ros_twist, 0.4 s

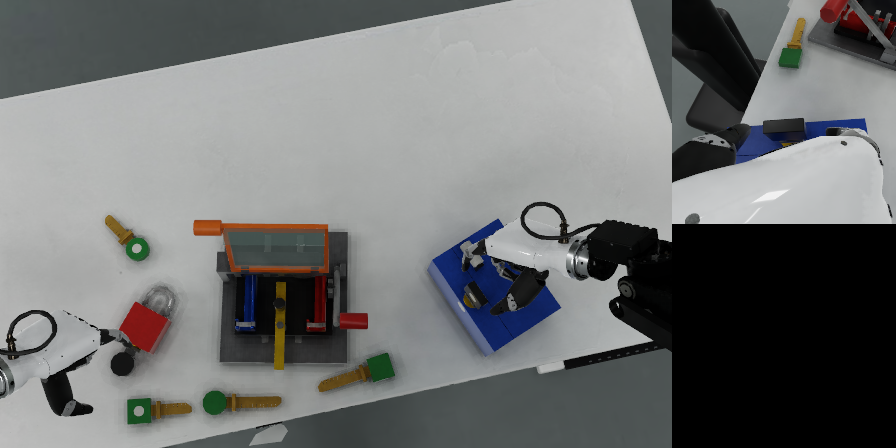R 323 -231 124, -34 56 -75, 93 30 -19, 62, tips -17 105 205, -16 187 217, -32 110 174, -53 115 167, -72 125 156. L 321 289 166, -52 -37 -77, 74 -65 -18, 84, tips 28 94 188, 28 208 192, 39 126 148, 60 131 142, 81 134 135. Camera 170 16 1276, 25 -6 -97, -24 -97 0

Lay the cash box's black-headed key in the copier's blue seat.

right_twist: {linear: {x: -0.003, y: 0.010, z: -0.012}, angular: {x: 0.00, y: 0.00, z: 0.00}}
right_gripper: {position: 0.060}
right_thumb: {thumb_x: 0.000, thumb_y: 0.000, thumb_z: 0.000}
right_index: {index_x: 0.000, index_y: 0.000, index_z: 0.000}
right_middle: {middle_x: 0.000, middle_y: 0.000, middle_z: 0.000}
right_ring: {ring_x: 0.000, ring_y: 0.000, ring_z: 0.000}
right_little: {little_x: 0.000, little_y: 0.000, little_z: 0.000}
left_twist: {linear: {x: 0.000, y: 0.000, z: 0.000}, angular: {x: 0.00, y: 0.00, z: 0.00}}
left_gripper: {position: 0.084}
left_thumb: {thumb_x: 0.000, thumb_y: 0.000, thumb_z: 0.000}
left_index: {index_x: 0.000, index_y: 0.000, index_z: 0.000}
left_middle: {middle_x: 0.000, middle_y: 0.000, middle_z: 0.000}
left_ring: {ring_x: 0.000, ring_y: 0.000, ring_z: 0.000}
left_little: {little_x: 0.000, little_y: 0.000, little_z: 0.000}
